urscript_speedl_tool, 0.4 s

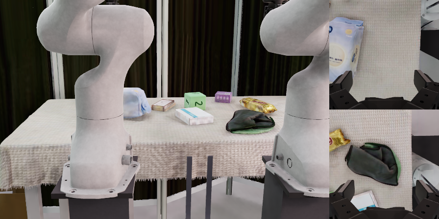R 341 73 1149, -1 100 -1, 2 -1 -100, 85. L -158 68 1150, 2 100 1, 3 1 -100, 85. Camera 375, 0 26 97, 100 0 0

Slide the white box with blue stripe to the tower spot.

speedl(in_tool([-0.063, -0.038, 0.054, -0.02, -0.02, -0.20]), a=5) # right
rq_move(0) # right
speedl(in_tool([0.000, 0.000, 0.000, 0.00, 0.00, 0.00]), a=5) # left
rq_move(0) # left
